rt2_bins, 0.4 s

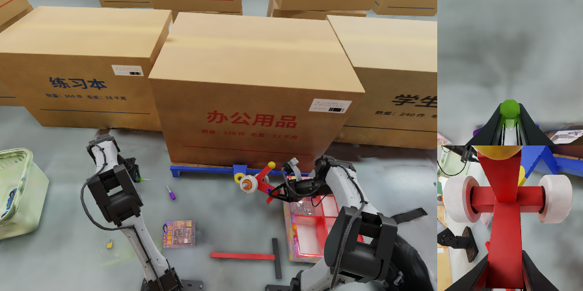R 293 -126 166, 9 82 -56, 53 -52 -67, 28. L 381 412 51, 8 -24 -97, 99 10 6, 15. Camera -57 55 863, 62 2 -79, 5 -100 1

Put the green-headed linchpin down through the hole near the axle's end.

0 128 128 128 128 128 128 255 112 109 156 139 114 75 255
